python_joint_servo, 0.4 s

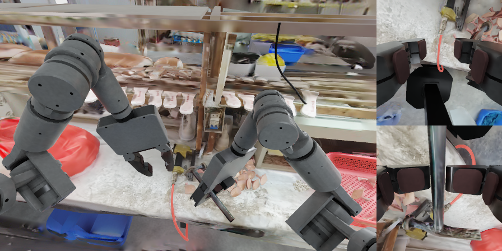R joints 154 -99 44 94 56 -120 43, 441 -72 68, 6 25 -97, -56 81 17, 0. L joints -150 -96 142 -112 -52 125 -96, 484 103 184, 21 -19 -96, 10 -97 21, 65. Torso joints 169. Base. Camera 56 3 701, 80 0 -60, 0 -100 1
right.servo_j([2.683, -1.725, 0.761, 1.647, 0.982, -2.088, 0.748])
right.gripper.move(0.000)
left.servo_j([-2.612, -1.682, 2.478, -1.947, -0.902, 2.185, -1.675])
left.gripper.move(0.065)
torso.move(0.169)
base.move(0.000, 0.000, 0.000)

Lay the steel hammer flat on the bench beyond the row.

right.servo_j([2.695, -1.789, 0.710, 1.609, 0.957, -2.020, 1.005])
left.gripper.move(0.066)
